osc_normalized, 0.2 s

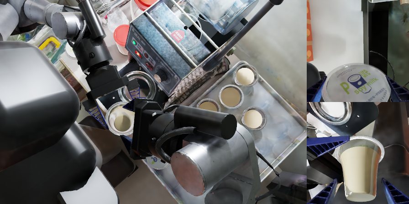R 168 -110 378, -23 53 -82, -70 -67 -24, 71. L 166 -91 321, -26 -93 -26, 96 -27 0, 93. Camera 191 -191 951, 11 13 -99, 76 -65 0

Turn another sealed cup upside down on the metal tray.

[-0.013, 0.027, -0.044, -0.004, 0.002, 0.009, -0.23, 0.000, 0.000, 0.000, 0.000, 0.000, 0.000, -0.74]
